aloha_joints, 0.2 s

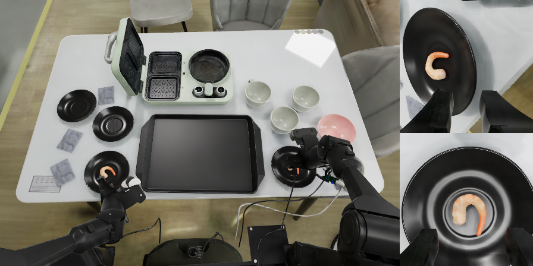R joints -12 87 -46 7 43 -23, 275 -332 69, 17 3 -99, 13 -99 -1, 54. L joints -51 69 -14 57 46 -34, 191 268 61, 55 31 -78, -68 -38 -63, 21. Camera 7 -13 856, 44 1 -90, -1 -100 -1
[-0.888, 1.204, -0.237, 1.003, 0.807, -0.585, 0.25, -0.214, 1.526, -0.810, 0.117, 0.754, -0.403, 0.65]

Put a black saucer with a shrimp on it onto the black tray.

[-0.891, 1.204, -0.237, 1.003, 0.809, -0.587, 0.24, -0.214, 1.526, -0.810, 0.117, 0.754, -0.404, 0.65]
